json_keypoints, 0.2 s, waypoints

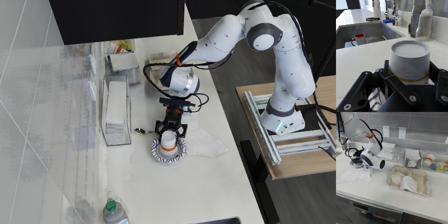R 568 162 249, 30 93 -19, 95 -32 -7, 70. Camera 651 839 1284, -8 -63 -77, -99 12 0
{"arm": {"points": [532.1, 50.1, 272.6, 525.5, 176.5, 252.4, 610.8, 147.7, 246.2]}}

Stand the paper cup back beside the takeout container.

{"arm": {"points": [536.6, 50.3, 262.4, 529.6, 176.7, 242.8, 614.8, 148.4, 236.4]}}
